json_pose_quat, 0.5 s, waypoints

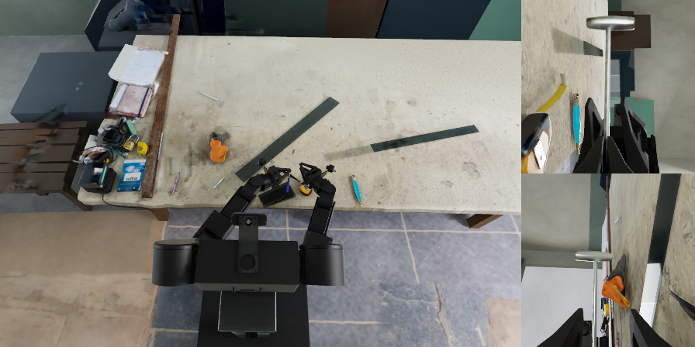R 513 -211 119, 79 61 -9, -2 -12 -99, 31. L 489 -148 124, 48 -87 -7, -3 -9 100, 3. Camera -190 -35 1278, 50 1 -87, 2 -100 0
{"right": {"position": [0.513, -0.211, 0.119], "rotation": [0.591, -0.676, 0.300, -0.323], "gripper": 0.031}, "left": {"position": [0.489, -0.148, 0.124], "rotation": [0.655, 0.714, 0.156, 0.194], "gripper": 0.003}}

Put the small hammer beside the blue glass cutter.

{"right": {"position": [0.517, -0.201, 0.119], "rotation": [0.601, -0.667, 0.304, -0.318], "gripper": 0.032}, "left": {"position": [0.485, -0.156, 0.120], "rotation": [0.658, 0.713, 0.157, 0.184], "gripper": 0.000}}
